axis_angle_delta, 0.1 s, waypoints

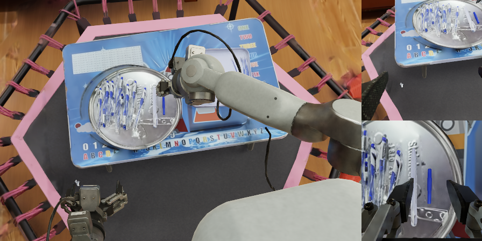R 644 -1 54, 33 21 -92, -16 -95 -27, 43. L 410 217 128, 78 -10 -61, -13 -99 0, 100. Camera 22 93 1262, 41 -9 -91, -21 -98 0

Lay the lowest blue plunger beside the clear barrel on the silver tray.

right position: -3.6 -2.3 5.0; rotation: 0.78 -0.24 0.57 0.8; gripper: 9.6
